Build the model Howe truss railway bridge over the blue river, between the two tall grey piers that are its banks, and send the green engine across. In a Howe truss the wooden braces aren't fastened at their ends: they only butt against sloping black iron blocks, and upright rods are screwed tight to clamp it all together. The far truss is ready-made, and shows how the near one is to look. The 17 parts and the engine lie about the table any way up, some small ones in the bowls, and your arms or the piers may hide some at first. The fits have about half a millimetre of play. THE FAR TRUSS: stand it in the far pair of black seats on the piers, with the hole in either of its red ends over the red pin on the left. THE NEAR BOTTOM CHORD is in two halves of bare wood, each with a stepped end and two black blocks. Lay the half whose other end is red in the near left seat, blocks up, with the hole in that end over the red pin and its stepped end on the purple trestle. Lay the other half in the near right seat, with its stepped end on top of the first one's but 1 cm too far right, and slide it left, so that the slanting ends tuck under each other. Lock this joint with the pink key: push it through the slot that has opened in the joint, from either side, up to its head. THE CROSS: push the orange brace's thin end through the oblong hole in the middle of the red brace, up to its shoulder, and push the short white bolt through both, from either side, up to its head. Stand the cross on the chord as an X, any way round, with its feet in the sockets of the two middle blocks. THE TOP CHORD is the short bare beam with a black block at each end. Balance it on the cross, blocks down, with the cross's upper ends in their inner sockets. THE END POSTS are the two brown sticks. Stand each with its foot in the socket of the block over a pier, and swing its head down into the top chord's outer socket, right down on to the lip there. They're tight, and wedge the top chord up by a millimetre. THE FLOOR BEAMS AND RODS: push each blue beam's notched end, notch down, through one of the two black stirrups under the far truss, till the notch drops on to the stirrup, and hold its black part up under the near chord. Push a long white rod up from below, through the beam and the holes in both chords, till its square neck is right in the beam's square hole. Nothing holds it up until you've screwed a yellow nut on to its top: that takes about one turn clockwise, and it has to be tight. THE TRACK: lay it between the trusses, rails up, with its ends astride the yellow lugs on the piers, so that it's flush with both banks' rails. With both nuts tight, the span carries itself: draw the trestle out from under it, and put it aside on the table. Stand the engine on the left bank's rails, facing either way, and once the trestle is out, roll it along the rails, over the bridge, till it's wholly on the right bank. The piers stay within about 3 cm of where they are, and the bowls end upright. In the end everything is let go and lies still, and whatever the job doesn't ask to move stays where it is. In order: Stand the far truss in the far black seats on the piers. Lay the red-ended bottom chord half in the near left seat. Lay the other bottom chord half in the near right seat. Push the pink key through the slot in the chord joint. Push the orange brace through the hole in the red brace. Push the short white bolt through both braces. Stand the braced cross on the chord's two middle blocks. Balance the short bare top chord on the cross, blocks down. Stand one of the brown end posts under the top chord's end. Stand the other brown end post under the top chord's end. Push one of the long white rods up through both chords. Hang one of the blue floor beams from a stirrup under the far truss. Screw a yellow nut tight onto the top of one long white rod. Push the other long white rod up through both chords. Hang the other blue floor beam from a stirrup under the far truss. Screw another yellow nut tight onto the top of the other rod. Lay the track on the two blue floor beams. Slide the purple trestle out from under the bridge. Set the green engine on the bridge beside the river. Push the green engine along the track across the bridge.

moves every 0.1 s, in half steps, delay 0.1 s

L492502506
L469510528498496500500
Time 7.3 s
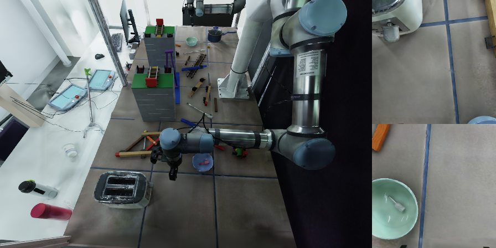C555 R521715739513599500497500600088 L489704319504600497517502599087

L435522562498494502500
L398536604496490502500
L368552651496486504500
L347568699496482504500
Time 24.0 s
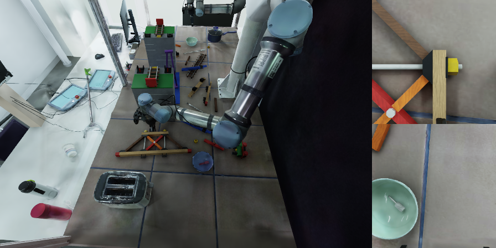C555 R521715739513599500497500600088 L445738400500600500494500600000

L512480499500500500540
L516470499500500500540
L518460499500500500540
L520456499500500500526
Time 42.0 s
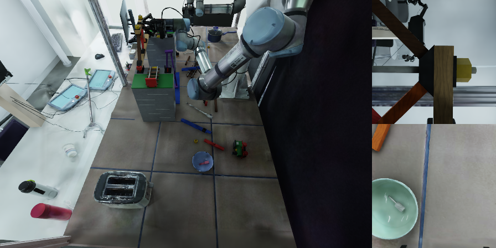C555 R521715739513599500497500600088 L423622529400500499500400501022

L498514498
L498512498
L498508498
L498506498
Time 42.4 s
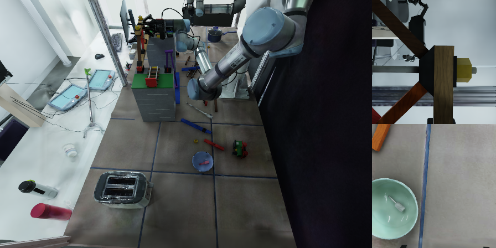C555 R521715739513599500497500600088 L423623530400500499500400501022

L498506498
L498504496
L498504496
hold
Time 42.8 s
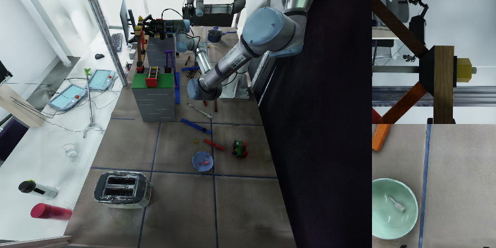C555 R521715739513599500497500600088 L423624529400500499500400501022

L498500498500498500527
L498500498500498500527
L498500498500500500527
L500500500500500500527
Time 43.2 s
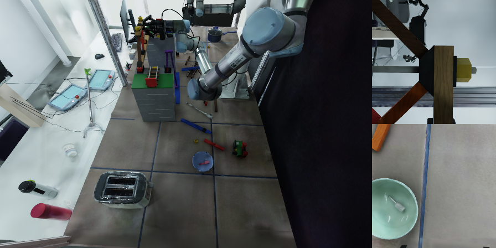C555 R521715739513599500497500600088 L423624529400500498500400501030

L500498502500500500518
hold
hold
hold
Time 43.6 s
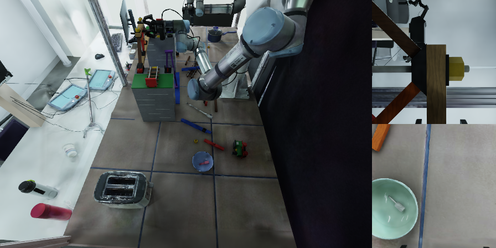C555 R521715739513599500497500600088 L423624529400500498500400501048

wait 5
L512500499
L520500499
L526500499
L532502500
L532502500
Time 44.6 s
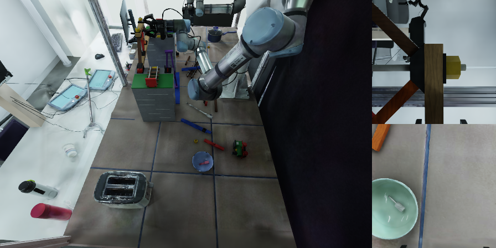C555 R521715739513599500497500600088 L424624529400500498500400501048

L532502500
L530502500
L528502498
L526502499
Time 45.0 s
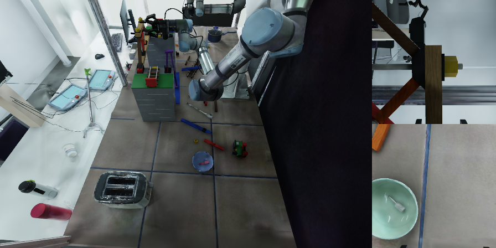C555 R521715739513599500497500600088 L428624529400500498500400501048

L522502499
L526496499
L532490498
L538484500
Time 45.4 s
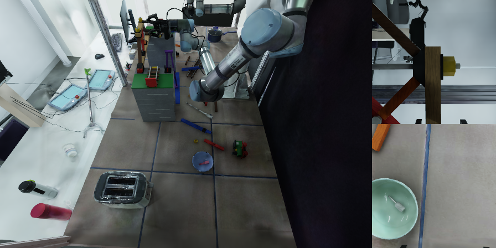C555 R521715739513599500497500600088 L430623529400500498500400501048

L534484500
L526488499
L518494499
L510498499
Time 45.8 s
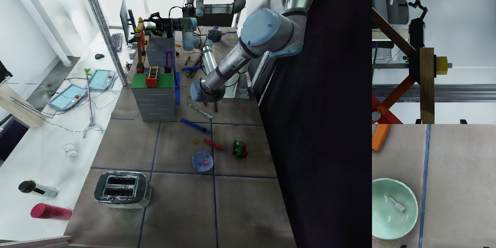C555 R521715739513599500497500600088 L434621530400500498500400501048

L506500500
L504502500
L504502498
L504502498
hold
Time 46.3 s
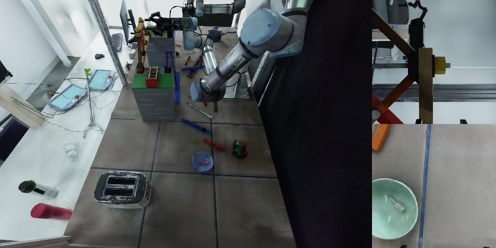C555 R521715739513599500497500600088 L435621530400500498500400501048

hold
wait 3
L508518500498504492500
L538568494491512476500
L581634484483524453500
